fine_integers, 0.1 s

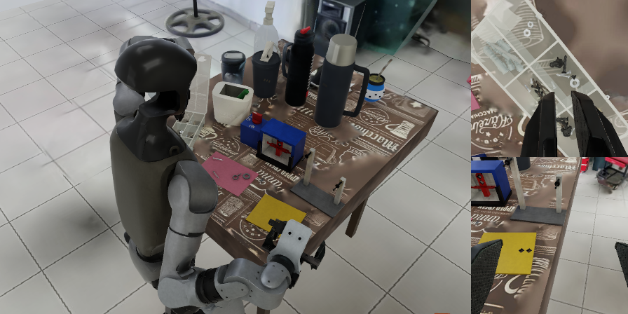R 162 -283 155, 90 35 -27, 35 -93 -6, 82. L 202 289 77, -19 -12 -97, 6 99 -13, 11. Camera -240 -574 864, 43 56 -71, 79 -61 0
16177,-28252,15531,-22816,-3574,-17139,8220,20160,28919,7681,-1084,-29427,1878,1122

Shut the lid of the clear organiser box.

16173,-28248,15546,-22819,-3588,-17140,8220,20181,28652,7617,-1176,-29402,2024,1096
